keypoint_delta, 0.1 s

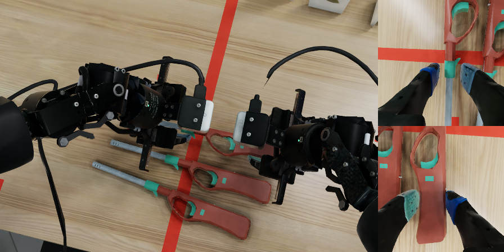R 102 867 227, -48 85 20, 22 -10 97, 29. L -3 858 257, 54 84 1, -20 15 -97, 25. Camera 902, 0 96 29, 100 0 0

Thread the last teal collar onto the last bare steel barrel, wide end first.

R497513497505500513501501491 L493481497500501498500500507
